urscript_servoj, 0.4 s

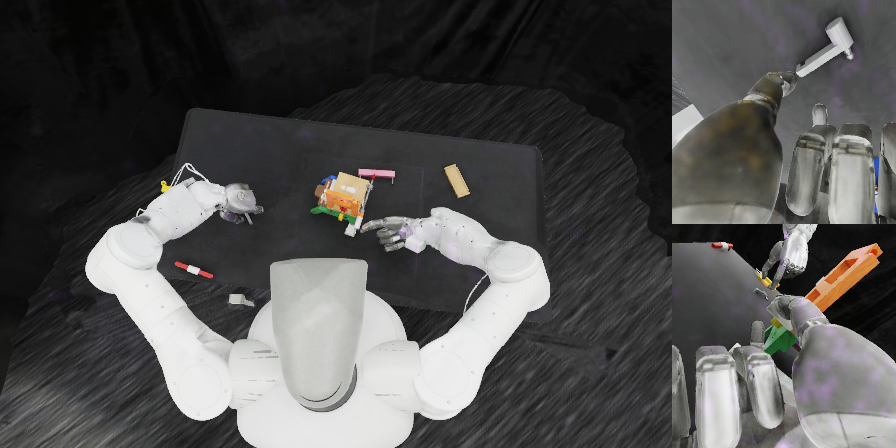R joints 78 -43 -36 76 26 30 -16, 393 -96 107, -19 97 15, -2 -16 99, 24, tips -44 -79 198, -42 -109 197, -24 -78 98, -3 -82 92, 18 -87 80. L joints 109 -40 -68 78 -104 -26 30, 448 262 60, 4 6 -100, 55 -84 -3, 34, tips -46 72 198, -46 115 198, -25 75 101, -5 78 96, 15 80 86. Camera 42 -27 1288, 30 1 -96, 2 -100 -1
servoj([1.3556, -0.7582, -0.6317, 1.3263, 0.4526, 0.5286, -0.2848]) # right
rq_move(191) # right
set_thumb([-0.044, -0.079, 0.198]) # right
set_index([-0.042, -0.109, 0.197]) # right
set_middle([-0.024, -0.078, 0.098]) # right
set_ring([-0.003, -0.082, 0.092]) # right
set_little([0.018, -0.087, 0.080]) # right
servoj([1.8967, -0.6984, -1.1847, 1.3589, -1.8072, -0.4487, 0.5195]) # left
rq_move(164) # left
set_thumb([-0.046, 0.072, 0.198]) # left
set_index([-0.046, 0.115, 0.198]) # left
set_middle([-0.025, 0.075, 0.101]) # left
set_ring([-0.005, 0.078, 0.096]) # left
set_little([0.015, 0.080, 0.086]) # left

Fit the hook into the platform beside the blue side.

rq_move(184) # right
set_thumb([-0.044, -0.079, 0.197]) # right
servoj([1.9030, -0.6639, -1.2420, 1.3496, -1.8068, -0.5080, 0.4973]) # left
rq_move(168) # left
set_index([-0.046, 0.116, 0.198]) # left
set_little([0.015, 0.081, 0.086]) # left
